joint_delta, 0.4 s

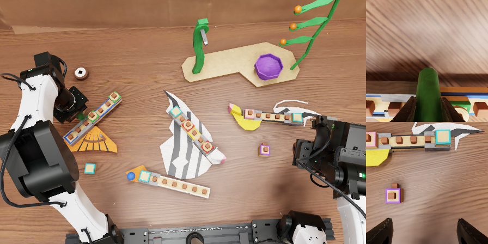R joints -12 50 45 -60 -4 -2, 209 -294 173, 47 -8 -88, -17 -98 -1, 58. L joints 16 118 91 -60 0 -28, 387 366 77, 3 1 -100, 69 -72 2, 22. Camera 44 46 888, 34 -2 -94, -6 -100 0

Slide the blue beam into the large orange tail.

R505498501508507509499 L498528487512500499478
